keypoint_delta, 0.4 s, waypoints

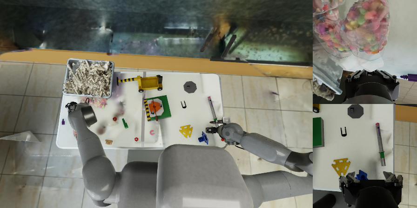R 384 1223 239, -2 97 25, 100 0 9, 89. L -630 1376 430, -61 73 32, -20 26 -95, 12. Camera 1388, 1 95 31, 100 -1 0

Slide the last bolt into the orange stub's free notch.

R432520511478492476458496549 L512450501517508512510512489
